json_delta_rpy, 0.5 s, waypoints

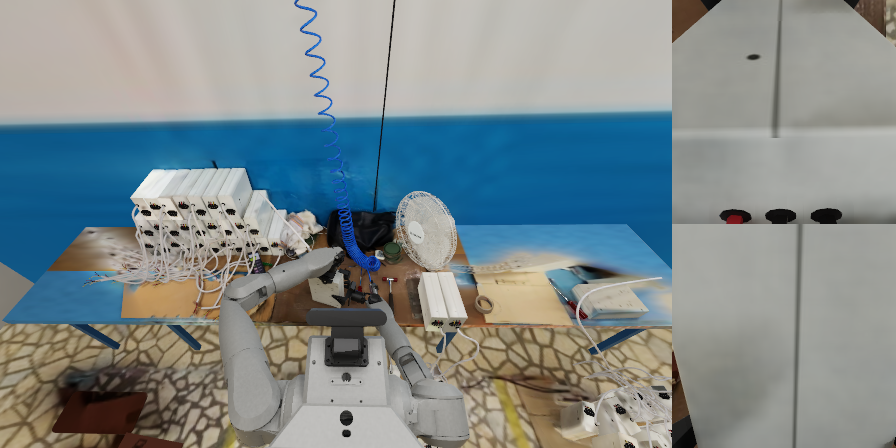R 625 48 125, 32 95 4, 95 -32 0, 77. L 640 92 237, 8 25 -96, -95 31 0, 77. Camera -122 2 1424, 69 3 -72, 1 -100 -3

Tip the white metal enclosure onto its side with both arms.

{"right": {"position": {"x": 5.7, "y": -3.1, "z": -2.5}, "rotation": {"roll": 0.0, "pitch": 0.1, "yaw": 0.0}, "grip": 0.41}, "left": {"position": {"x": 1.1, "y": -7.0, "z": -5.0}, "rotation": {"roll": -1.0, "pitch": -0.1, "yaw": -0.9}, "grip": 0.40}}
